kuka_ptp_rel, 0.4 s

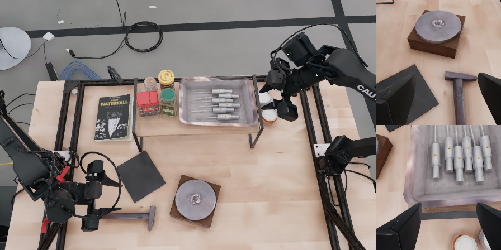R joints -43 70 70 -62 -23 -37, 148 -209 247, 2 58 -82, 100 -2 1, 51. L joints -50 51 32 -31 -38 -36, -116 229 167, 2 -80 -60, -100 -1 -2, 60. Camera -296 31 1046, 42 -1 -91, -3 -100 0

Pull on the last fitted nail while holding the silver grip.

R: PTP_REL {A1 -1.44, A2 -2.49, A3 0.37, A4 -3.56, A5 -0.66, A6 -1.24}
R: GRIP(60.1)
L: GRIP(60.0)
